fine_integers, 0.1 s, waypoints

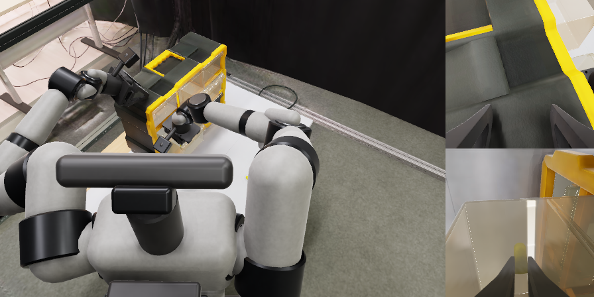R 498 58 150, 12 9 -99, 55 83 14, 10. L 545 166 326, 50 -58 -65, -77 -64 -2, 46. Camera -200 -82 1004, 62 1 -78, 2 -100 0
49836,5791,14994,8818,29126,1858,999,54505,16591,32608,23270,-11047,10889,4594

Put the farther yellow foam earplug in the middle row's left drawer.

49800,5647,15889,8792,29058,1924,1596,54095,17054,31031,23508,-10902,10442,4632
